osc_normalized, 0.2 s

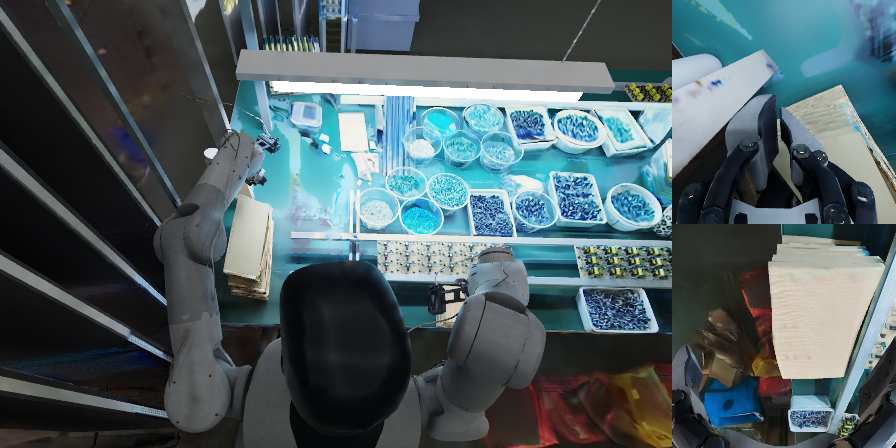R 252 -348 169, 0 0 -100, 100 -3 0, 126. L 643 263 175, 34 2 -94, -50 -84 -20, 0. Camera -88 0 1198, 50 1 -87, 4 -100 2

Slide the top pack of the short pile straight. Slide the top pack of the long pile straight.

[-0.001, 0.014, 0.001, 0.003, -0.002, -0.001, -1.00, 0.003, 0.005, 0.001, -0.005, -0.001, 0.000, 1.00]
